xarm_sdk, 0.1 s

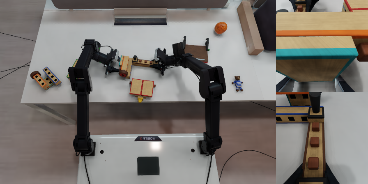R 488 -42 21, 14 86 -50, 99 -16 0, 31. L 473 149 23, -14 -86 -50, -99 17 -1, 63. Camera -42 57 907, 36 -1 -93, -1 -100 1
right.set_servo_cartesian([488.3, -41.5, 21.2, -179.8, -60.0, 80.8])
right.set_gripper_position(302)
left.set_servo_cartesian([472.9, 148.8, 22.5, -178.3, -60.0, -101.1])
left.set_gripper_position(607)

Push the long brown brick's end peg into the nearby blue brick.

right.set_servo_cartesian([488.2, -41.5, 21.2, -179.9, -59.9, 80.9])
right.set_gripper_position(0)
left.set_servo_cartesian([471.2, 147.1, 22.8, -179.4, -60.1, -100.0])
left.set_gripper_position(218)
